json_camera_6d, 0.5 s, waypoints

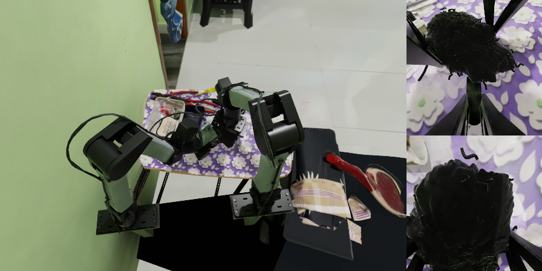R 102 -16 976, 1 47 88, 90 38 -22, 84. L 38 30 965, 69 -5 72, 48 78 -41, 17. Camera 875, -2 -48 -88
{"right": {"position": [0.102, -0.016, 0.976], "rotation": [0.436, -0.796, 0.419, 0.900, 0.380, -0.215], "gripper": 0.084}, "left": {"position": [0.038, 0.030, 0.965], "rotation": [0.540, -0.627, -0.561, 0.480, 0.777, -0.406], "gripper": 0.017}}

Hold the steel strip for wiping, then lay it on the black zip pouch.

{"right": {"position": [0.105, -0.003, 0.975], "rotation": [0.432, -0.794, 0.428, 0.902, 0.368, -0.227], "gripper": 0.043}, "left": {"position": [0.036, 0.032, 0.964], "rotation": [0.542, -0.638, -0.548, 0.482, 0.769, -0.419], "gripper": 0.000}}
